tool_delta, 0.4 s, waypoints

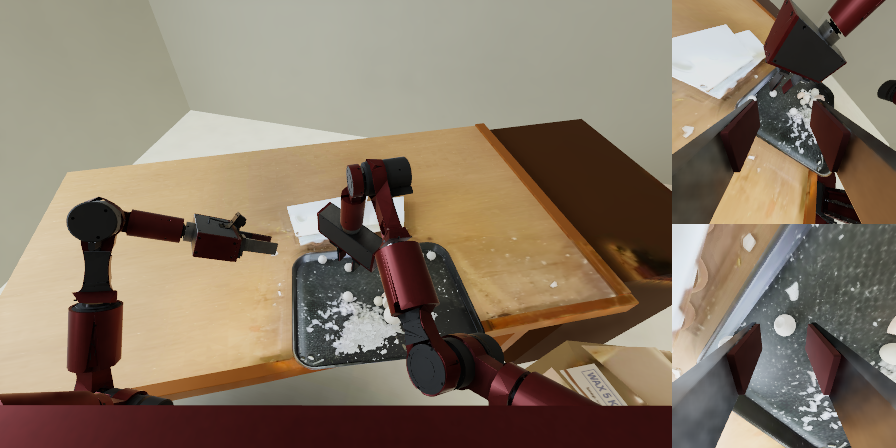R 28 661 442, -1 100 9, 74 7 -67, 37. L -147 542 404, 86 48 16, 43 -51 -74, 43. Base. Head 0 50. Camera 718, 0 76 65, 100 0 0

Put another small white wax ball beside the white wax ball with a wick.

R502500530500500500498 L500500500500500500498 B500500500 E500500
